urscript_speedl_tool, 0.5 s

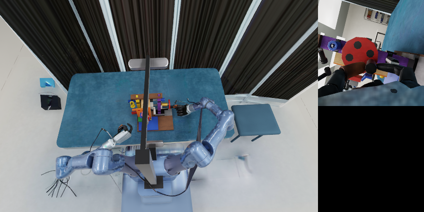R 102 1141 610, -96 -9 28, -1 97 26, 17, tips 3 103 106, -8 119 133, -13 79 74, -29 85 66, -47 88 59. L -244 1073 433, -8 37 93, 97 -18 16, 33, tips -2 100 115, 14 132 135, 23 76 91, 36 82 75, 55 87 71. Camera 1265, -1 88 48, 100 1 0

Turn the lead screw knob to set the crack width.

speedl(in_tool([0.000, 0.000, 0.000, 0.00, 0.00, 0.00]), a=5) # right
rq_move(255) # right
set_thumb([0.000, 0.000, 0.000]) # right
set_index([0.000, 0.000, 0.000]) # right
set_middle([0.000, 0.000, 0.000]) # right
set_ring([0.000, 0.000, 0.000]) # right
set_little([0.000, 0.000, 0.000]) # right
speedl(in_tool([0.028, -0.088, 0.035, 0.01, -0.04, -0.07]), a=5) # left
rq_move(156) # left
set_thumb([0.000, 0.000, 0.000]) # left
set_index([0.000, 0.000, 0.000]) # left
set_middle([0.000, 0.000, 0.000]) # left
set_ring([0.000, 0.000, 0.000]) # left
set_little([0.000, 0.000, 0.000]) # left
